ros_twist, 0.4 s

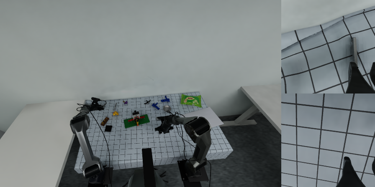R 253 -159 72, 1 13 -99, 8 -99 -13, 31. L 562 406 53, 60 -22 -77, -35 -94 0, 22. Camera -113 7 984, 66 -1 -75, -5 -100 -3

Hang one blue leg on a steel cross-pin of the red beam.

right_twist: {linear: {x: 0.025, y: 0.013, z: -0.003}, angular: {x: 0.19, y: 0.14, z: -0.66}}
right_gripper: {position: 0.033}
left_twist: {linear: {x: 0.000, y: 0.000, z: 0.000}, angular: {x: 0.00, y: 0.00, z: 0.00}}
left_gripper: {position: 0.022}
